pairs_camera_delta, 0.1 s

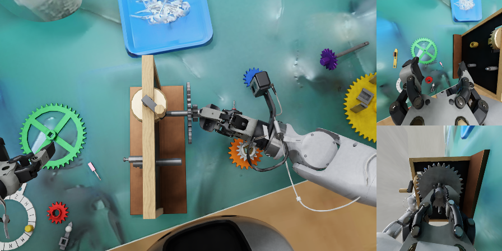R 34 -26 839, -93 -35 7, 0 18 98, 19. L -296 44 718, 18 -49 86, 97 -7 -24, 85. Camera 946, 0 -18 -98

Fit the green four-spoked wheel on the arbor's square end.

R: position x=-2 y=+0 z=+0 rotation rx=-0.1 ry=+0.2 rz=-0.1 grip=-19 | L: position x=+0 y=+0 z=+0 grip=+1
